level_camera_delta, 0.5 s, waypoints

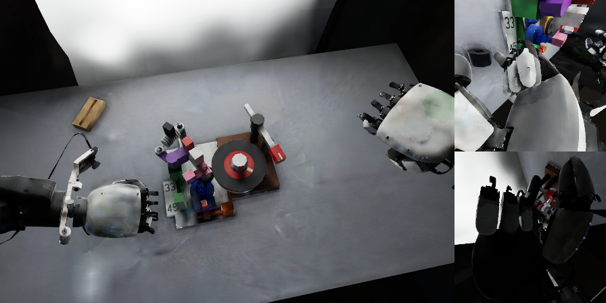R 271 450 235, -31 95 6, 66 26 -70, 34, tips 43 103 69, 46 44 74, 27 74 4, 40 74 -9, 51 73 -27. L -200 610 154, 0 98 -18, 100 -1 -5, 37, tips 34 -104 71, 35 -42 72, 12 -75 5, 24 -77 -10, 38 -77 -26. Camera 640, 0 90 43, 100 0 0

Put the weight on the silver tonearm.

R500500500500500500506t500500500i500501500 L500515499499500500506t500500500i500500500
